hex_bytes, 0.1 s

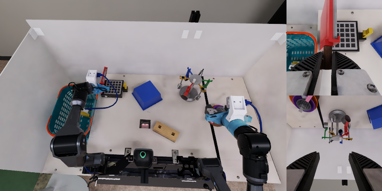R 327 595 283, 5 63 77, -100 2 5, 63. L -271 761 497, 3 82 57, 100 -1 -5, 16. Camera 1077, -1 86 50, 100 1 0

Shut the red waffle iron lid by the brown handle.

8008008008008008005537E4881824800800800DE0
